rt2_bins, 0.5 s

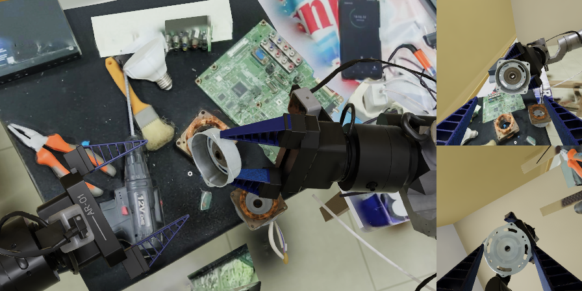R 352 45 226, 12 98 17, -44 21 -87, 74. L 320 120 234, 45 -89 -8, -88 -43 -19, 102. Camera 185 59 1022, 22 -1 -98, -6 -100 0

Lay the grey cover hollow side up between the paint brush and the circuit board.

0 128 129 129 143 148 134 175 130 126 136 128 124 119 0
